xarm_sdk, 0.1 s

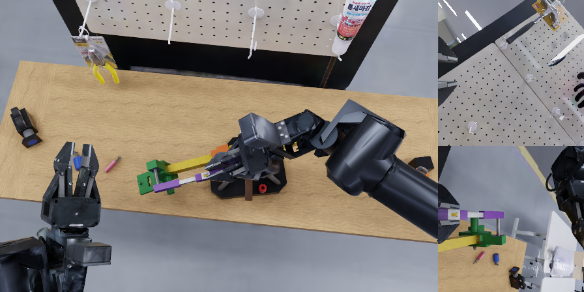R 393 27 358, -27 79 -55, 95 32 0, 13. L 365 253 477, 94 -1 33, 20 -77 -60, 23. Camera 136 -7 1164, 36 4 -93, 11 -99 0
right.set_servo_cartesian([393.3, 27.4, 357.5, -179.8, -56.4, 108.6])
right.set_gripper_position(104)
left.set_servo_cartesian([365.1, 253.1, 477.5, -61.5, -46.7, -111.9])
left.set_gripper_position(184)

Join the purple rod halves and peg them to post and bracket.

right.set_servo_cartesian([395.5, 21.4, 360.3, -179.9, -56.5, 108.6])
right.set_gripper_position(0)
left.set_servo_cartesian([365.2, 253.3, 477.5, -61.5, -46.7, -111.9])
left.set_gripper_position(190)
